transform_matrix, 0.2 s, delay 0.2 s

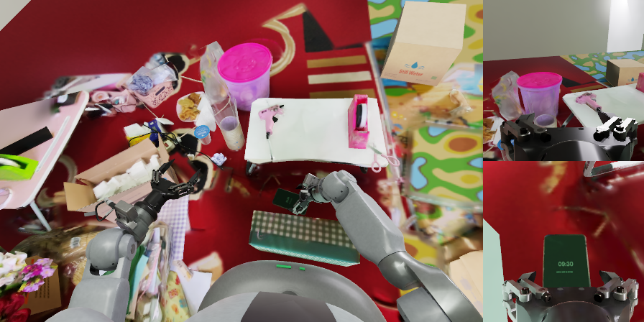R 476 23 31, 13 48 -87, 97 -25 0, 97. L 416 342 398, 93 -25 -27, -27 -96 -1, 97. Camera 118 4 1013, 46 23 -86, 17 -97 -17
right matrix: 0.219 0.967 0.131 0.476 0.839 -0.255 0.481 0.023 0.498 0.004 -0.867 0.031; gripper: 0.097
left matrix: 0.254 -0.266 0.930 0.416 -0.081 -0.964 -0.254 0.342 0.964 -0.011 -0.267 0.398; gripper: 0.097

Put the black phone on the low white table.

right matrix: 0.222 0.967 0.129 0.474 0.833 -0.256 0.490 0.027 0.506 -0.001 -0.862 0.019
